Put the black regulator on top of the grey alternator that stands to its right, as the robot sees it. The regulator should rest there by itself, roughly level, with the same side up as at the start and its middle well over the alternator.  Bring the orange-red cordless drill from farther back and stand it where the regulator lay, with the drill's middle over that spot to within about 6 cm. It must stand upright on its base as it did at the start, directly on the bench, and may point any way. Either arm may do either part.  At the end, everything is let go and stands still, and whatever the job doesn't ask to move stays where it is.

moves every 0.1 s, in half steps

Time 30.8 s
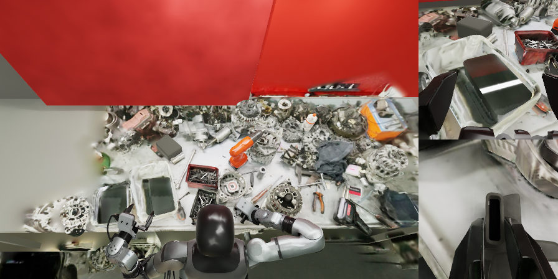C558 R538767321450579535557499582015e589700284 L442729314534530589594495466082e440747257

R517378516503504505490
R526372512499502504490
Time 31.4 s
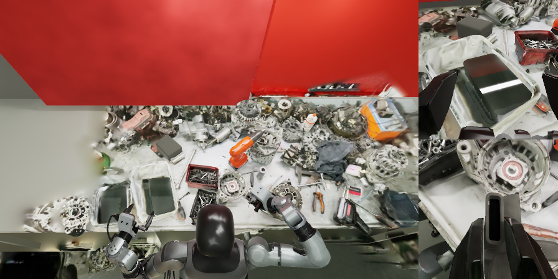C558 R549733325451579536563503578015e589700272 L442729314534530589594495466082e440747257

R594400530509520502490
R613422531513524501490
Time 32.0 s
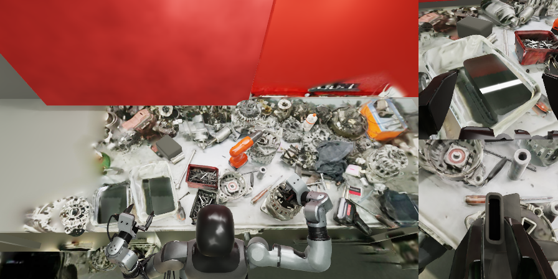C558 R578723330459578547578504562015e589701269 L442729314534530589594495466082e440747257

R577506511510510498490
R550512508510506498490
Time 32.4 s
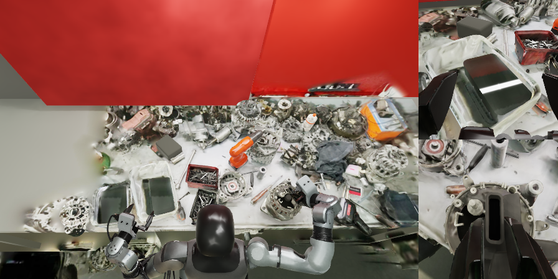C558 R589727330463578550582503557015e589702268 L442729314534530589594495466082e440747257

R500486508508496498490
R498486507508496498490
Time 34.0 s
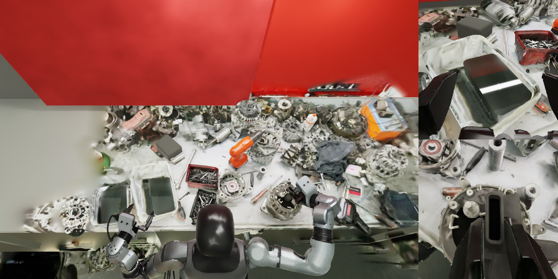C558 R589728331463577552582500558015e589702267 L442729314534530589594495466082e440747257

R498540499
R498538499
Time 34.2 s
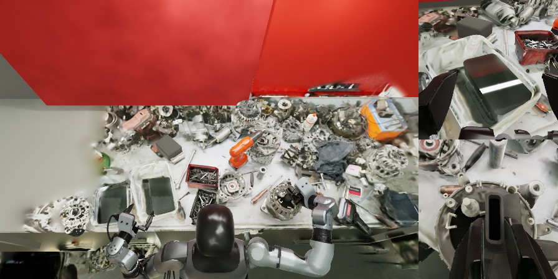C558 R589732331463577552582500558015e589703266 L442729314534530589594495466082e440747257

R500530498
R500522498
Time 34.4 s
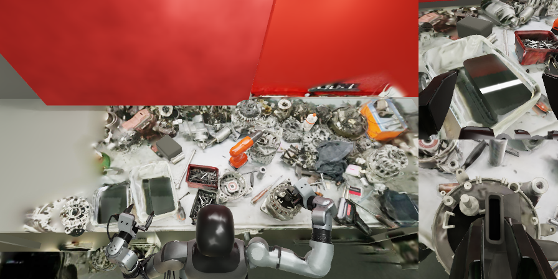C558 R589734331463577552581500558015e589703266 L442729314534530589594495466082e440747257

R500514498
R500508498
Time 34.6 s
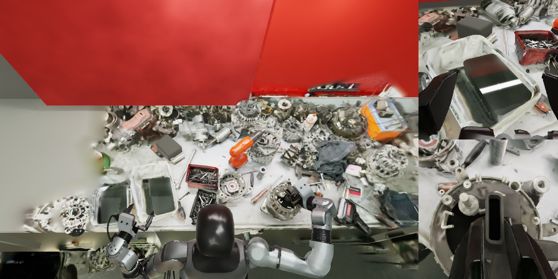C558 R589735331463577552581500558015e589703266 L442729314534530589594495466082e440747257

R500506498
R500504498
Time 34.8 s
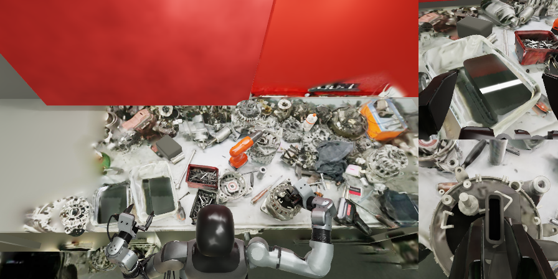C558 R589735331463577552581500558015e589703266 L442729314534530589594495466082e440747257

R500504498
R500504498
hold
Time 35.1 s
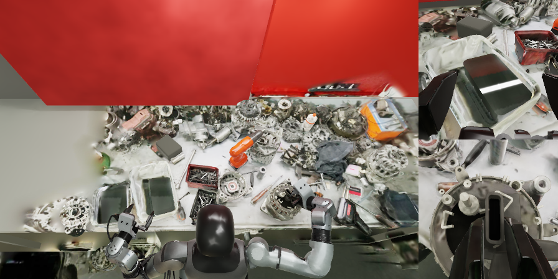C558 R589735331463577552581500558015e589703266 L442729314534530589594495466082e440747257

hold
hold
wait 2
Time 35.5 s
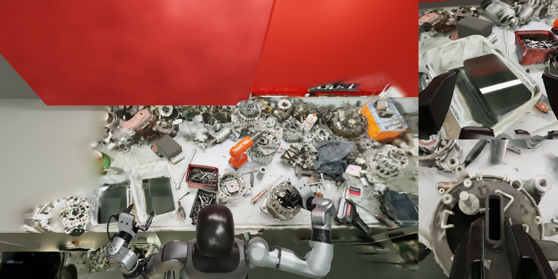C558 R589735331463577552581500558015e589703266 L442729314534530589594495466082e440747257

R500500500500500500515
R500500500500500500515
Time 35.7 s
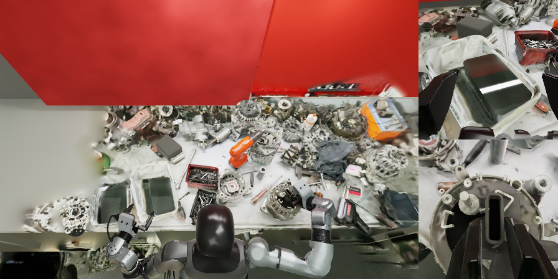C558 R589735331463577552581500558018e589703266 L442729314534530589594495466082e440747257

R500500500500500500511
hold
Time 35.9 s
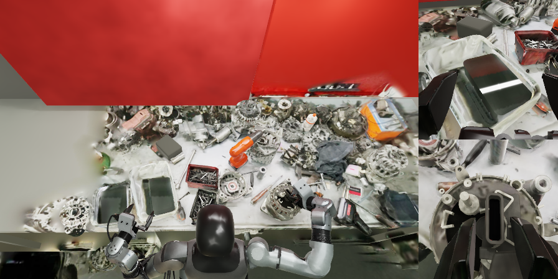C558 R589735331463577552581500558029e589703266 L442729314534530589594495466082e440747257

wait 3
R501486498
R505474497500502502500
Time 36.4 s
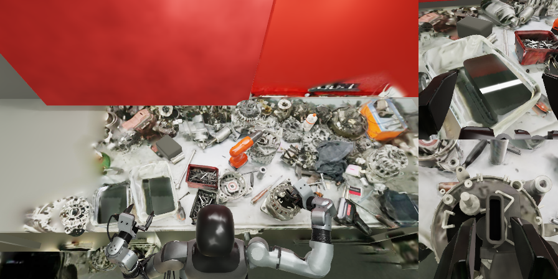C558 R588735331463577552581500558029e589703266 L442729314534530589594495466082e440747257

R515454496505506503508
R527444499509510504508
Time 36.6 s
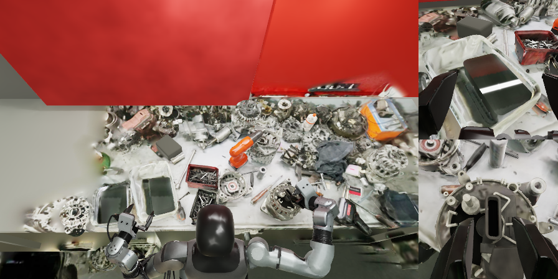C558 R589732330462576553582501557033e589703266 L442729314534530589594495466082e440747257

R535438501514516507517
R544438503519522510513
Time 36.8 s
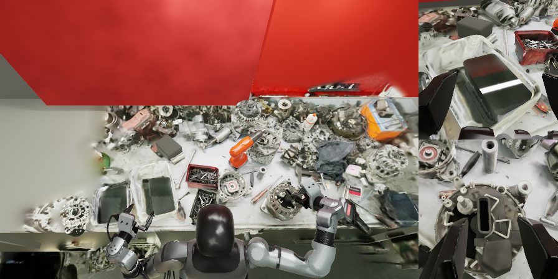C558 R593725330463572559585501553046e589703266 L442729314534530589594495466082e440747257

R541446506519520510515
R536456505518518508509
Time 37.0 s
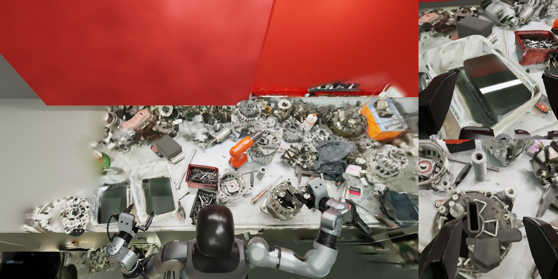C558 R595722331464568564587500549053e589703265 L442729314534530589594495466082e440747257

R523474502512512505505
R511486501505504503500
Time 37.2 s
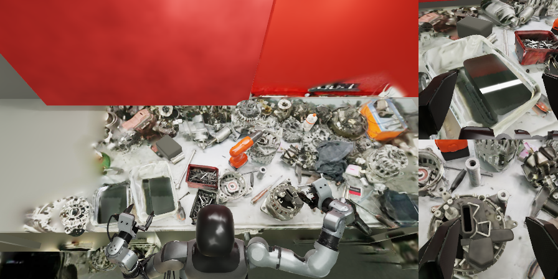C558 R598719331466565568590500545057e589703265 L442729314534530589594495466082e440747257

R502496501
hold
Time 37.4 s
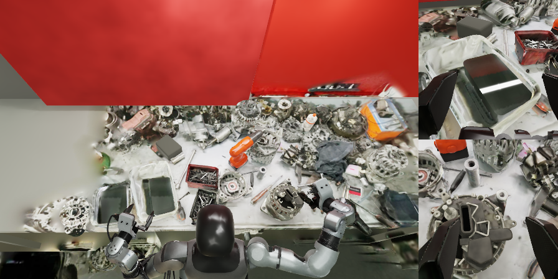C558 R598719331466564568590501544057e589703265 L442729314534530589594495466082e440747257

hold
hold
L519496516504504499500
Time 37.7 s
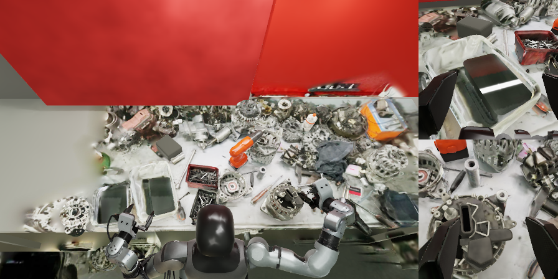C558 R598719331466564568590501544057e589703266 L442729314534529589594495466082e440748258

L538494534508506498500
L566492557512512497500
